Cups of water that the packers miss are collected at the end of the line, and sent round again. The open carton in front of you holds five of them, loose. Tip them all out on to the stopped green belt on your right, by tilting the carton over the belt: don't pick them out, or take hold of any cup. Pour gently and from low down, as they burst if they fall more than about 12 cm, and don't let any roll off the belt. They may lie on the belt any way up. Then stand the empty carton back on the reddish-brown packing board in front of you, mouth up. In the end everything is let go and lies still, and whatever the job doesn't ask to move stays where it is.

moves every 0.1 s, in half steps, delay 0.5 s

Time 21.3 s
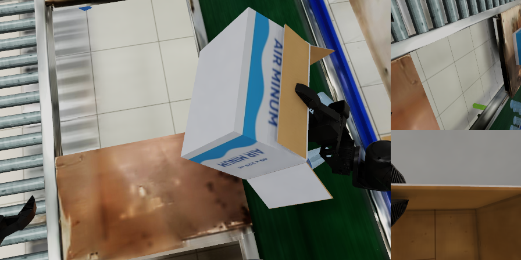C570 R553681341433442547436577503012e630673254 L392720289520557580597499476095e422700170

R394528479502488445490
R402528471503490444490
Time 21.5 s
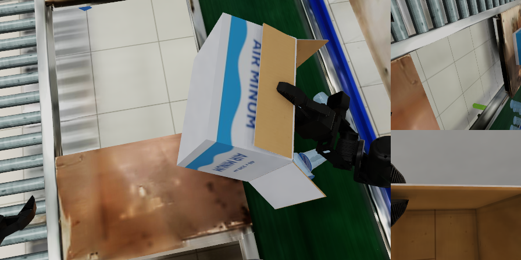C570 R542680340421457543454589502012e633668253 L392720289520557580597499476095e422700170

R406526459503490444490
R413526444503490444490
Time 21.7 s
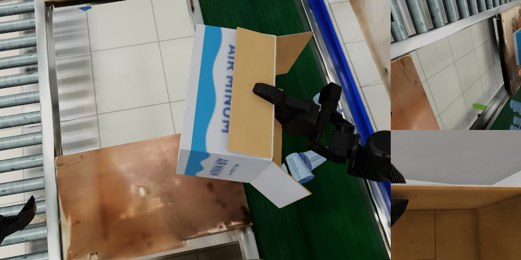C570 R529682339411477540475597501012e633666255 L392720289520557580597499476095e422700170

R420526438503490442490
R428528429505490442490
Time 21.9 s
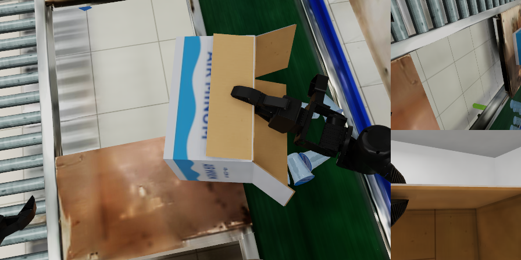C570 R518685339407497537497600502012e632667257 L392720289520557580597499476095e422700170

R431530424507490442490e426532557
R435542416505490442490e407538561
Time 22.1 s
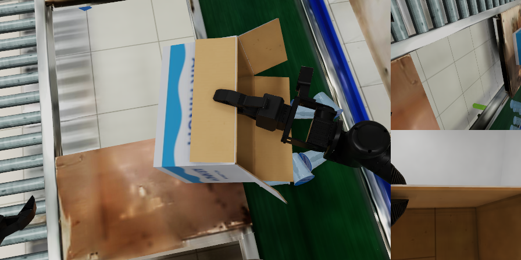C570 R509688337408517535519598504012e629668261 L392720289520557580597499476095e422700170

R435548414505490442490
R441562415507492442490
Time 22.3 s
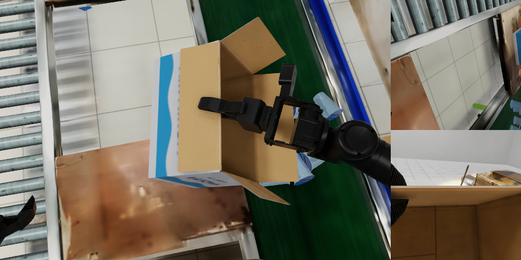C570 R501691332413537533541591506012e625669265 L392720289520557580597499476095e422700170

R443572414507492444490
R454578422505492452490
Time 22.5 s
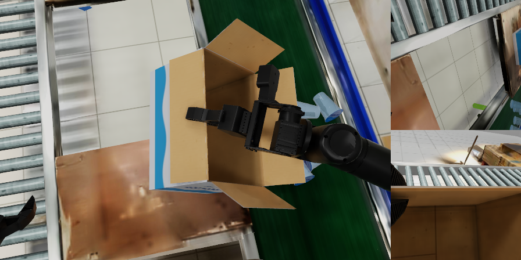C570 R495693326423554533560579510012e619671271 L392720289520557580597499476095e422700170

R464574434504494460490
R472574446503496464490e415476528
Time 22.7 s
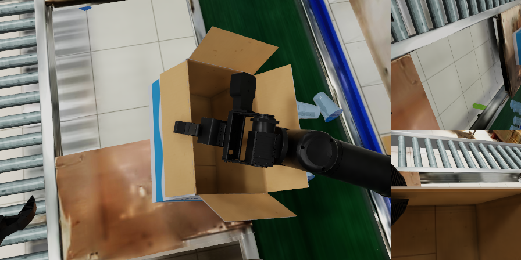C570 R489697319436569533576564514012e608674278 L392720289520557580597499476095e422700170

R469572449502496468490e419440537
R478568467505496476490
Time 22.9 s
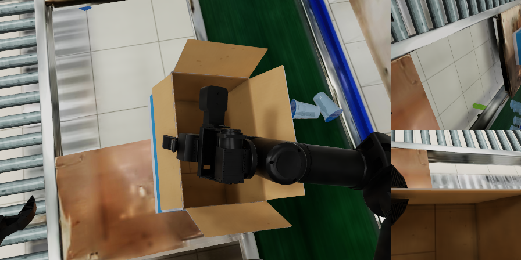C570 R483702312450579535587547517011e596676284 L392720289520557580597499476095e422700170

R480566478503496486490
R487562483498500491490
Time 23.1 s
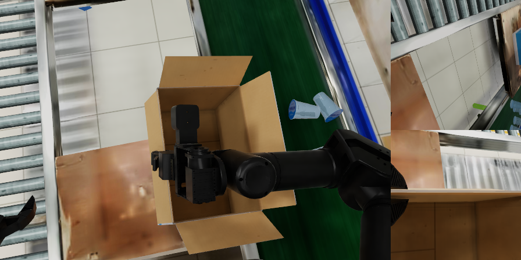C570 R478708305462585537592533520011e584677287 L392720289520557580597499476095e422700170

R489556484497500493490e473486505
R498538487497500495490e484480507
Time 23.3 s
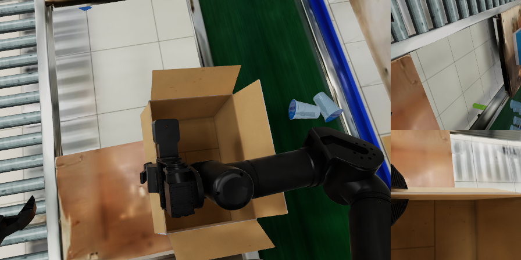C570 R474714300471588537595522520011e576674290 L392720289520557580597499476095e422700170

R507522493499498494490
R509518494
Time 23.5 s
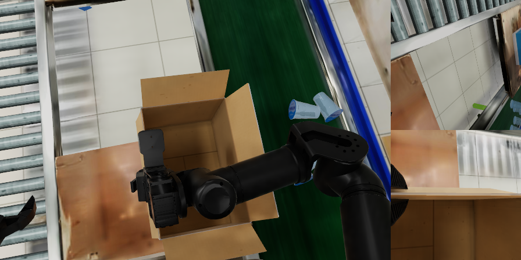C570 R471719298475588540596517522011e569671292 L392720289520557580597499476095e422700170

R510516492
R510516492
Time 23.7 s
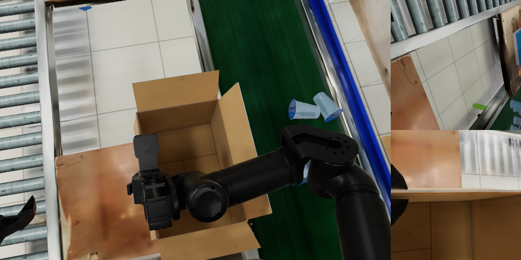C570 R469723297476589539596516522011e567671292 L392720289520557580597499476095e422700170

R510516492
R510516492
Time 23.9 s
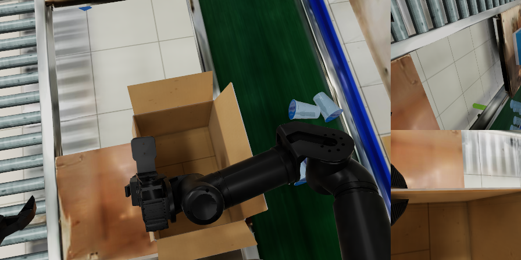C570 R468725297476589539596516522011e565669293 L392720289520557580597499476095e422700170

R510516492
R510516492
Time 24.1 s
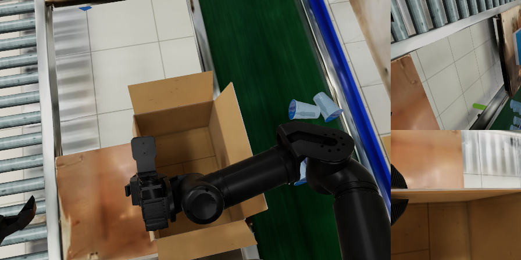C570 R468725297477589539596516522011e565669293 L392720289520557580597499476095e422700170

R507514493
R505510495
R505506497
R505506497
R503506496
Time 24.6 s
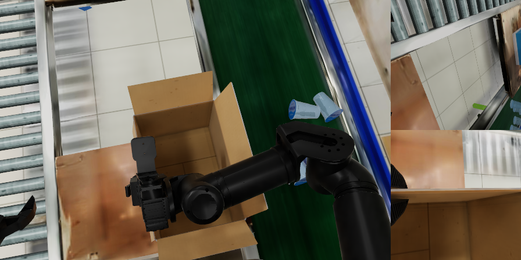C570 R468726297477589539596515522011e565669293 L392720289520557580597499476095e422700170

R503504496
R502504498
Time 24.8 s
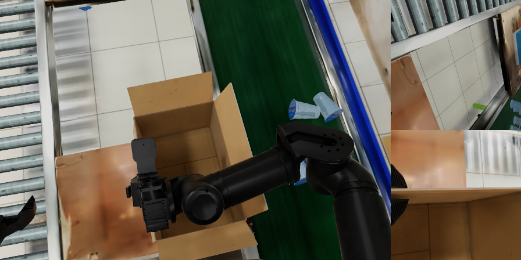C570 R468726297477589539596515523011e565669293 L392720289520557580597499476095e422700170

R502504498
R502504498
R502504498
R502504498
R502504498
R502504498
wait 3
R500502500500500500532
R500504500500500500532
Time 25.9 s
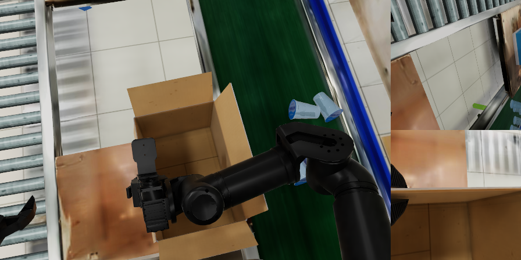C570 R469727296478590538596514523011e565669292 L392720289520557580597499476095e422700170

R504482501499500506535
R506456503498500510519e519456516
R507422505496500520527e541442520
R510398512499500526521
